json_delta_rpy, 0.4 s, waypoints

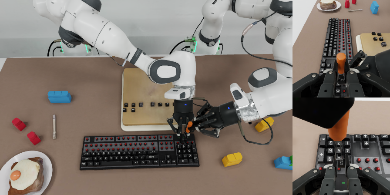R 682 147 63, 74 -1 -68, 0 -100 1, 16. L 688 159 180, 1 -82 -57, -100 0 0, 14. Camera 1059 -31 876, -58 4 -81, 4 100 2

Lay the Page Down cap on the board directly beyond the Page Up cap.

{"right": {"position": {"x": 2.4, "y": 4.2, "z": 5.1}, "rotation": {"roll": 0.5, "pitch": 0.0, "yaw": 0.0}, "grip": 0.13}, "left": {"position": {"x": -3.0, "y": 2.1, "z": 8.7}, "rotation": {"roll": 1.0, "pitch": 0.2, "yaw": 0.0}, "grip": 0.00}}
